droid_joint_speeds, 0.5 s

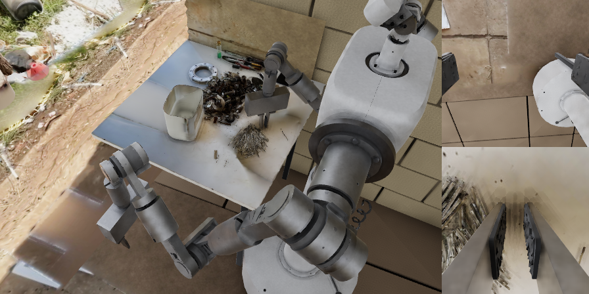R joints 117 -95 -96 -102 -2 130 51, 345 -243 16, 1 0 -100, -70 -71 0, 14. L joints -118 -88 104 -109 -13 135 -21, 473 423 104, 0 -2 -100, 0 -100 2, 94. Camera 16 721 1096, 30 -55 -78, -88 -48 0

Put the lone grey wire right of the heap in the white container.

[-0.02, 0.00, 0.00, -0.14, 0.00, 0.13, 0.00, 0.81, 0.00, 0.00, 0.00, 0.00, 0.00, 0.00, 0.00, 0.00]
